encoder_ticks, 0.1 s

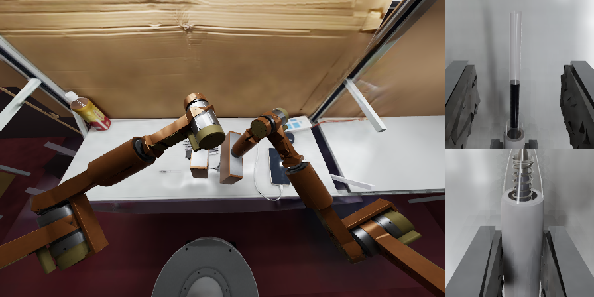R joints 144 -92 -105 -75 35 99 130, 539 -54 40, -1 33 -94, -100 0 0, 9. L joints 24 115 -54 -61 -22 111 -156, 541 5 84, -1 6 -100, 100 2 -1, 23. Base. Camera 346 -65 558, 48 0 -88, 3 -100 1
3682,996,848,1189,2441,3177,3527,9,2324,3355,1439,1349,1798,3309,270,23,0,0,2048

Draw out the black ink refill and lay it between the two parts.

3682,996,848,1189,2441,3177,3527,8,2318,3360,1443,1363,1796,3304,272,23,0,0,2048
